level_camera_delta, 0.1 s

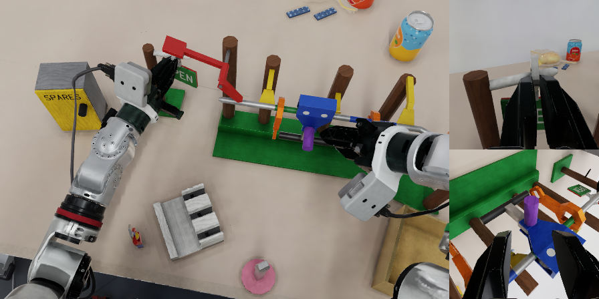R 155 488 266, -53 68 51, -73 -67 13, 34. L -89 510 426, 47 -10 88, 88 1 -47, 6. Camera 662, 0 89 46, 100 0 0

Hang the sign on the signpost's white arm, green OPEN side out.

R500500500500500500499 L500502500500500500494
